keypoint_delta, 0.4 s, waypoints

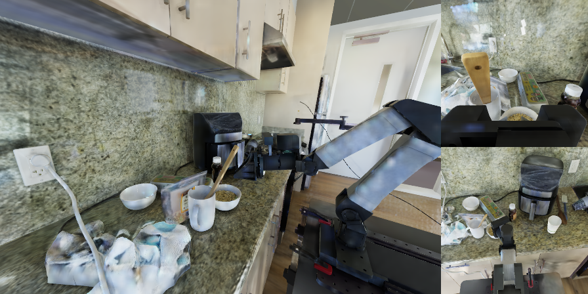R 66 241 516, -98 13 16, 16 0 99, 25. Camera 392, 1 26 97, 100 -2 0

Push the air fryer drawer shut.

R535532579523552567530554527
